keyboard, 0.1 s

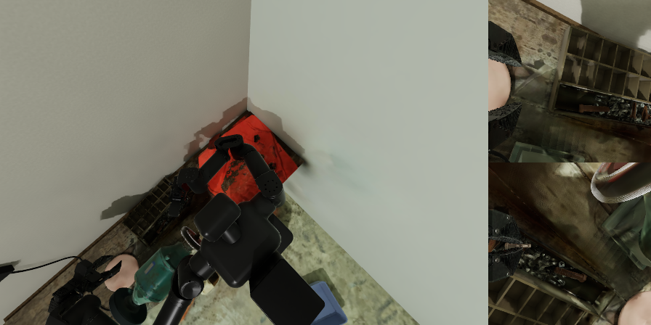R -373 1113 34, -30 87 -38, -95 -28 10, 6. L -630 1054 -220, 18 91 37, 90 0 -44, 49. Camera 1218, 1 97 26, 100 -1 0

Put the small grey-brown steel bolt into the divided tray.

R> a18 f15 s4 k1 e4 x6
